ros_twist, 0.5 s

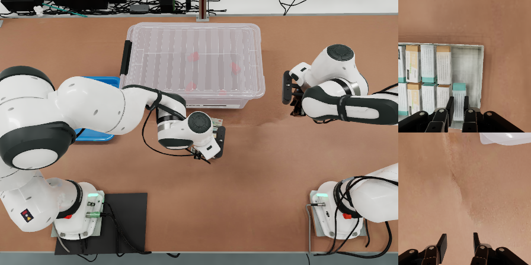R 347 -359 152, 0 0 -100, 99 -13 0, 42. L 216 30 38, 7 1 -100, -99 14 -7, 18. Camera -82 21 1040, 35 1 -94, 0 -100 -1

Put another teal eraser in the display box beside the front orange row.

right_twist: {linear: {x: 0.000, y: 0.000, z: 0.000}, angular: {x: 0.00, y: 0.00, z: 0.00}}
right_gripper: {position: 0.042}
left_twist: {linear: {x: 0.000, y: 0.004, z: 0.001}, angular: {x: 0.01, y: 0.00, z: -0.02}}
left_gripper: {position: 0.000}
